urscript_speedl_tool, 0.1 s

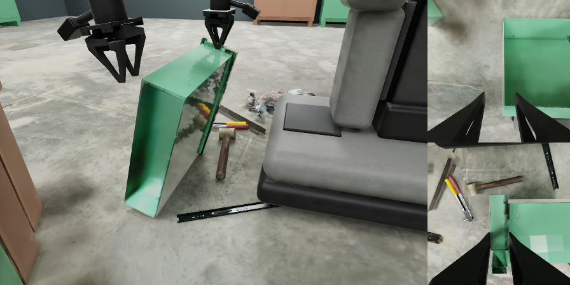R 15 148 835, -2 100 2, -31 1 -95, 25. L -164 145 518, 15 99 -5, 30 0 95, 42. Camera 543, 0 50 87, 100 0 0

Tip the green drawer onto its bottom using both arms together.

speedl(in_tool([-0.006, -0.001, -0.003, 0.02, 0.85, 0.00]), a=5) # right
rq_move(199) # right
speedl(in_tool([0.014, 0.009, 0.131, -0.02, -0.36, 0.01]), a=5) # left
rq_move(144) # left
